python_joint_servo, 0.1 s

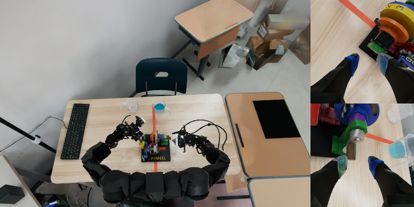R joints 34 45 -70 57 -9 16 37, 320 -118 100, 37 76 -54, 84 -2 55, 33. L joints -49 -41 67 83 -59 -15 50, 342 87 144, 27 -41 -87, -79 -61 4, 30. Camera -87 -10 1242, 50 0 -87, -3 -100 -2
right.servo_j([0.601, 0.780, -1.226, 1.002, -0.160, 0.277, 0.653])
right.gripper.move(0.033)
left.servo_j([-0.848, -0.715, 1.164, 1.445, -1.028, -0.255, 0.880])
left.gripper.move(0.030)

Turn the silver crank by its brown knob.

right.servo_j([0.545, 0.672, -1.232, 0.751, -0.214, 0.031, 0.831])
right.gripper.move(0.032)
left.servo_j([-0.893, -0.583, 1.160, 1.457, -1.048, -0.001, 1.042])
left.gripper.move(0.046)
